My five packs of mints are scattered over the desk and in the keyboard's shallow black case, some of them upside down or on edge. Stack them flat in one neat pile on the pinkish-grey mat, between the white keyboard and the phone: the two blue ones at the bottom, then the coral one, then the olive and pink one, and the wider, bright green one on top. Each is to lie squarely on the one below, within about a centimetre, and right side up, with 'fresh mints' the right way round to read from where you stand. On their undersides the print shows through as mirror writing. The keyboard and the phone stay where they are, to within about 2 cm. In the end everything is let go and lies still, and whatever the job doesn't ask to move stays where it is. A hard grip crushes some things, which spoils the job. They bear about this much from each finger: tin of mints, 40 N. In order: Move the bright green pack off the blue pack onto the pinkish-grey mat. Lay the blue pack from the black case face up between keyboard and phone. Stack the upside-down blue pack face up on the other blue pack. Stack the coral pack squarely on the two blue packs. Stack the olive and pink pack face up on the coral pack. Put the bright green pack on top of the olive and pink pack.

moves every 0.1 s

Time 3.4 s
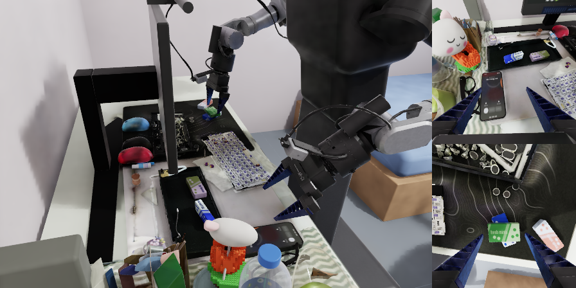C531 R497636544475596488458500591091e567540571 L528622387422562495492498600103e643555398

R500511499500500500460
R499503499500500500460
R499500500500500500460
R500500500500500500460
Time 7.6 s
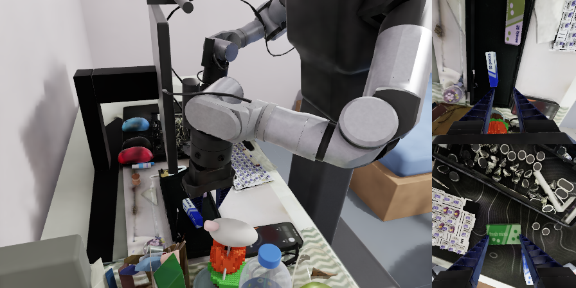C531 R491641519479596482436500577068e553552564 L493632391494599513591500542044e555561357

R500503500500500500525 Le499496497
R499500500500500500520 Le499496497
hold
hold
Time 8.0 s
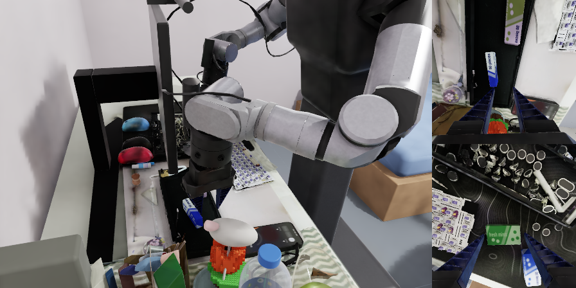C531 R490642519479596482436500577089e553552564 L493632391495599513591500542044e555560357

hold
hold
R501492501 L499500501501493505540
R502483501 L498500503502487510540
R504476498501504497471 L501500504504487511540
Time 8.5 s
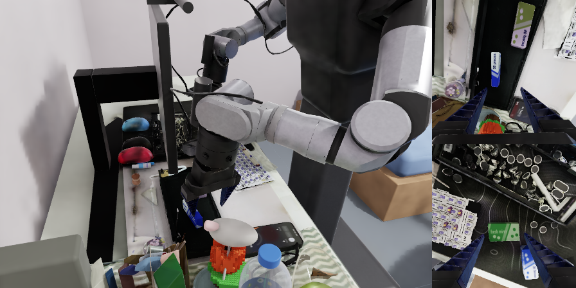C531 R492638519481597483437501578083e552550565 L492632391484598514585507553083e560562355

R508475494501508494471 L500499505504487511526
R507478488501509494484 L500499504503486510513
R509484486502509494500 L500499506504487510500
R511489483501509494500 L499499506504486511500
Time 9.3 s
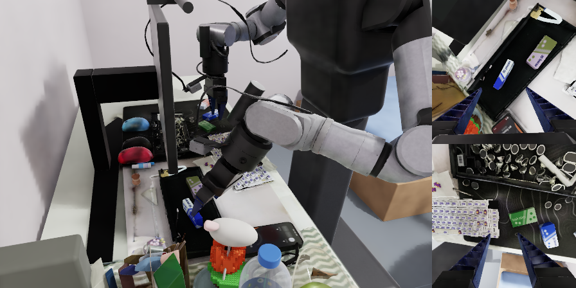C531 R501627508497599490463509592062e542555560 L490631393449586509550520584102e582571359

R511495484501509493500e482500493 L498500506505485509500
R512496483501509493500e481496494 L497499504505486509500
R510496486502509494500 L497499504505486509500
R509497488501509493500 L498499503504485509500
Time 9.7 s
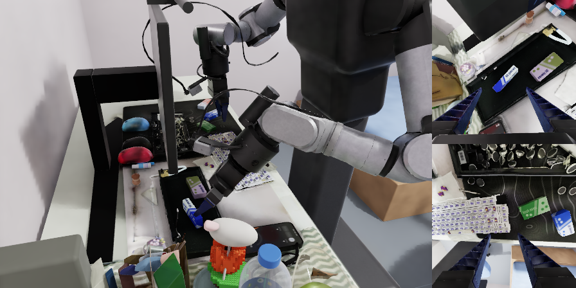C531 R505625501506599491477510597062e536556556 L488630394436577502527520594102e590576367

R507498490501510492500e484495495 L497499504505484509500
R505498493502510493500e482490498 L497500504505484508500
R503498495502509494500 L497501503504485508500
R504499494501509493500 L498502503504485507500
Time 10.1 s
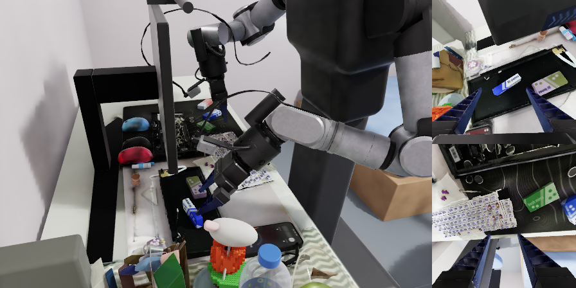C531 R508625498516598491493510599062e530554554 L486629395428568491502516599102e597581380

R504499494501510492500e487493497 L498503503505484507500
R505499492501507495500e486489500 L497503502505484507500
R504499493501503498500 L498504502504484506500e499503521
R507498491 L498503501503485506500e495502513
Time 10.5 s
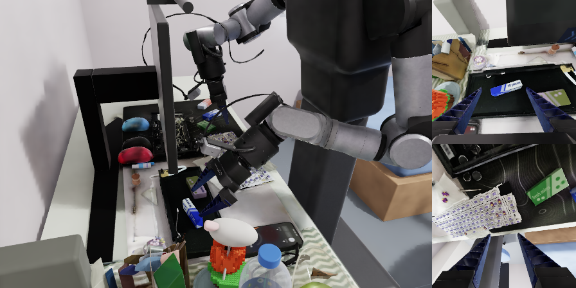C531 R510624495522597490502510600062e526552553 L484630395424561477476508597102e599583392

R506498492 L497502503502488505500
R506499493e492491501 L498502503502491503500
R503499496e490487503 L500502502502495501500e493501495
R501499498 L500502500501495501500e492501488
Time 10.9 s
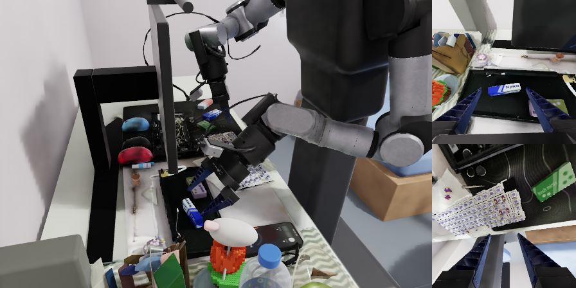C531 R512624492522597490502510599062e524550553 L484630396425559469464503593102e597584395

R503499496 L497501499500494503500
R504499495 L498502501501493503500
R503499494 L499502500501493502500e491501498
R502499496e493493500 L500502500501494502500e489501490
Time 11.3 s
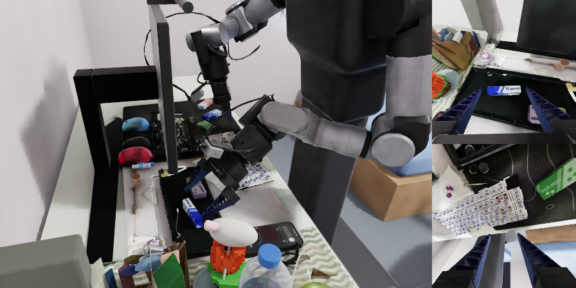C531 R513623490522597490502510599062e524550553 L483631396426556463455500589102e594584395

R501499498e494492501
hold
hold
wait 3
L499508499
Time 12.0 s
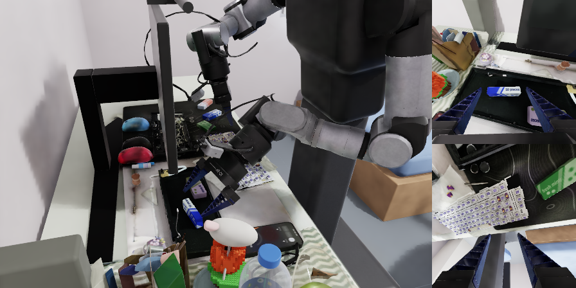C531 R513623490522597490502510599062e523549553 L483631396426556462454500589102e592584393

L497517498500501499500
L495520498e488499485
L494518497e485499483
L495510499499501500460
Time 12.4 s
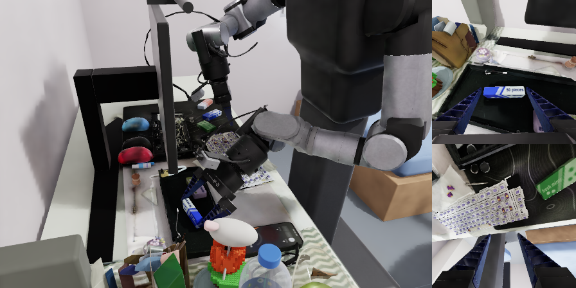C531 R513623490522597490502510599062e522548553 L481638395426556462454500589095e588584390

Re497495501 L499504501500501500460
Re497495501 L500500501500500501460
L500500501500500500460
L500501501501500500460
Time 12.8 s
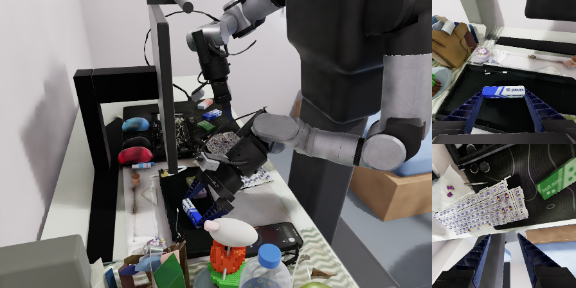C531 R513623490522597490502510599062e522548553 L481639394426556462455501589085e588584389

L500500501501500500460
R502502491500508498500 L503492503
R503503482501516497500 L506484504
R503504478500518496500 L511480506499505503490
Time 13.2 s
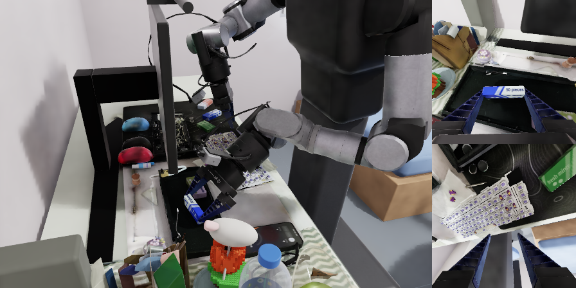C531 R514624485523596487518509598062e522550552 L482634395425555463456500590085e590583388

R502504478499518496500 L516479507498510505490e520492471
R502505479498519495500 L519485506497512504490e523490467
R502505479498518495500 L516487506497513505490
R503505479498518494500 L517491506498512505490
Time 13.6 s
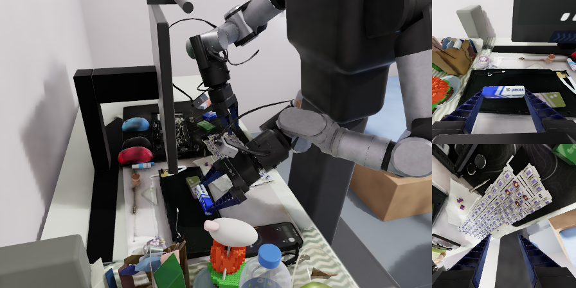C531 R515626476525594478544509589062e523554549 L489628397416548474471502596085e598579376

R503505477498518494500 L517492505498512505490
R503505478498518494500 L517492506498512505490
R502504477497518494500 L518493504498512505490
R502504477497518493500 L518493505498511506490
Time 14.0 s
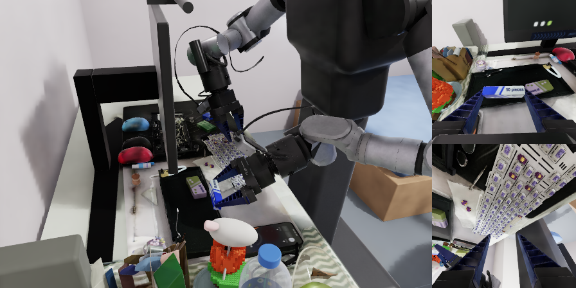C531 R516627466527591467567507574062e526559547 L496625398409540488488504599085e607573367

R502503476497517493500 L519493505497511506490
R502502476496517492500 L519494506497511506490
R502502475496517491500 L519494504497511506490
R502501475496516490500 L520496504497511506490
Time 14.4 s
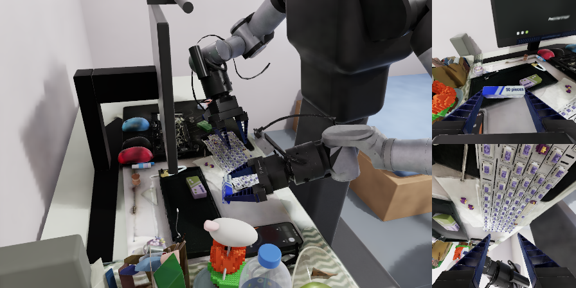C531 R516628456528585455583502555062e530564544 L503621400404529501504507600085e613566361

R502499473496516490500 L520497504497510506490
R502497473496516489500 L520497504497510506490
R503496473496514488500 L519496504496510507490
R502495473496513487500 L518496503496509507490e500489489
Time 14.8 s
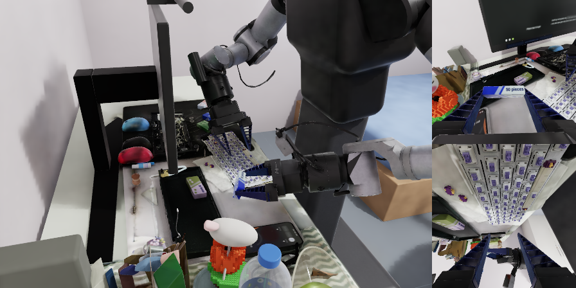C531 R517626444531577444593490536062e533569539 L511618401403519514517513598085e615561355

R501493472496513487500 L517495505496509507490
R501491473497513486500 L513496503495509508490
R502490473497512484500e506512481 L508498502495509508490
R501489473497510484500e504511479 L506499501495509508490
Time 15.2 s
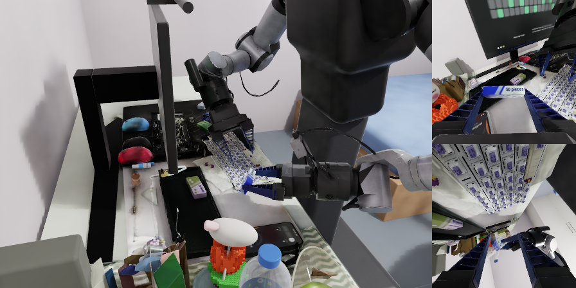C531 R518622432535566434593471521062e534573532 L516616403404508527528522594085e612558352

R502488474498510483500 L506498502495509509490
R501485473499509483500 L506498502495508509490
R501482471500508483500 L506498502495508509490
R502481472500506486500 L505499502496507507490
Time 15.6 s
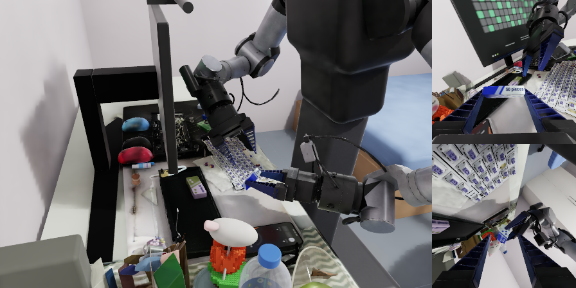C531 R518615420542556428585449510062e533575524 L518615403408497538535532588085e607559350

R503483477500504489500 L503499501497505505490
R503487482501503492500 L502499501497504504490
R502490485501503493500 L502499501498503504490
R502494490500501496500 L501499501499502503490
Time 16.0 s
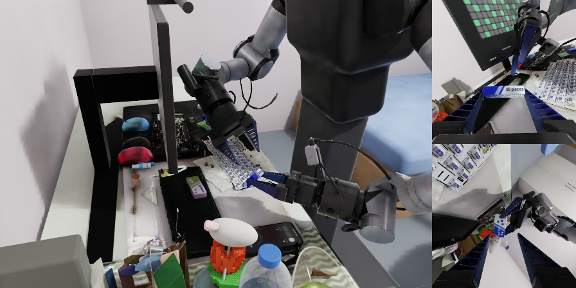C531 R519609413544551426579439506062e531576518 L519615404410493543538537585085e605560350

R502498495500501496500 L502496504
R502499497501502494500 L503493506
R502499497501502494500 L504493506
R501499498501502495500 L503495505
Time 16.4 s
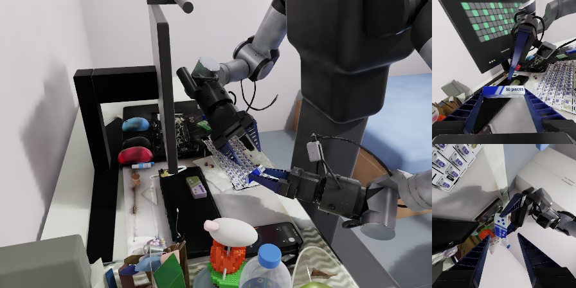C531 R520609412546548425574433503062e531576517 L521612406411492544538538584085e606559349

R500499498501502496500 L502495504
R500500499500501496500e496498502 L502495504500500500490
R501500499500501496500e495497502 L502496503
R500502499502501497500 L502496503
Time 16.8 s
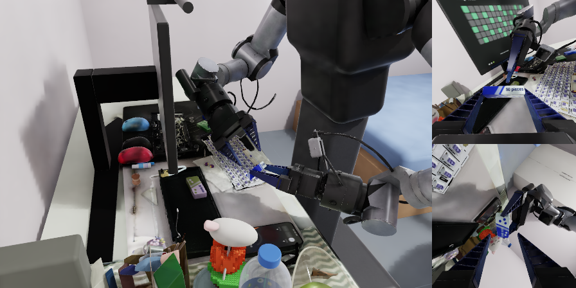C531 R520608411547546425571429501062e530576517 L522611407411492544539538584085e607558349

L501497503500500501490
L500498502
hold
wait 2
R503502497501502503500
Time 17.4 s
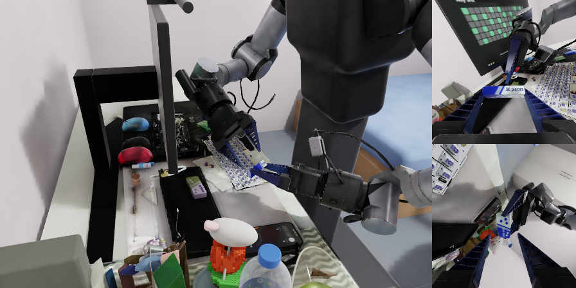C531 R520609410547547425570429500062e530576517 L522610408411492544538538584085e607558349

R505504493503504507500
R507505493504504509500
R507504493503504509500
R506504493501502505486
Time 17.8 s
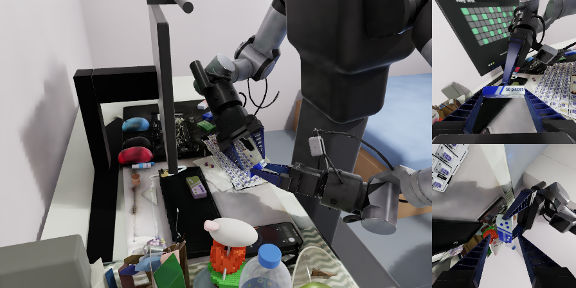C531 R522610407537555425577437492059e533577518 L522610408411492544538538584085e607558349

R506505493500500501486
R502504495500500500460
R500502498500500500460
R498501500500501501465
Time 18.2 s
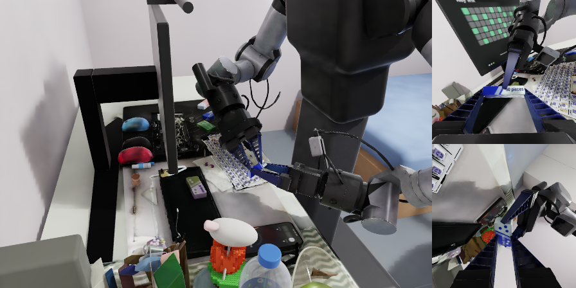C531 R523612406537555425578437492028e534577517 L522610407411492544538538584085e607558349

R499500500500501501472
R499500500500500500473
R499500500500500500472
L500500500500500500519
